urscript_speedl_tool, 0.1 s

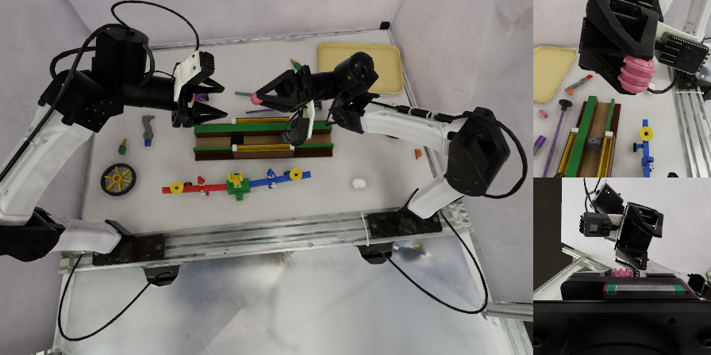R -19 480 351, -91 -23 -34, -33 90 27, 25. L -100 493 348, 88 45 14, 14 3 -99, 55. Camera 885, -1 93 36, 100 2 0

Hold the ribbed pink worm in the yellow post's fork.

speedl(in_tool([0.000, 0.000, 0.000, 0.00, 0.00, 0.00]), a=5) # right
rq_move(202) # right
speedl(in_tool([0.056, -0.023, 0.008, 0.17, 0.23, 0.50]), a=5) # left
rq_move(107) # left
